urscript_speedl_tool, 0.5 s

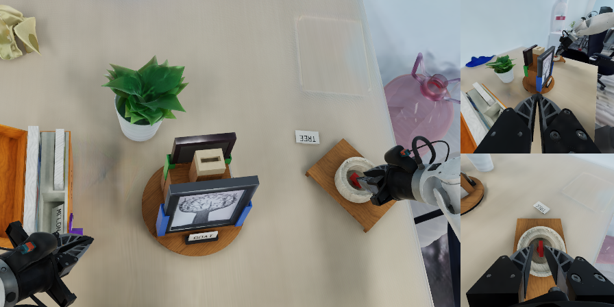R 508 1100 556, -40 81 43, 72 -2 70, 20. L -56 939 319, 66 50 56, 65 0 -76, 0. Camera 1170, 17 87 47, 98 -19 0

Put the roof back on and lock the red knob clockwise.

speedl(in_tool([-0.008, 0.021, 0.002, 0.04, -0.07, -0.02]), a=5) # right
rq_move(192) # right
speedl(in_tool([0.000, 0.000, 0.000, 0.00, 0.00, 0.00]), a=5) # left
rq_move(255) # left
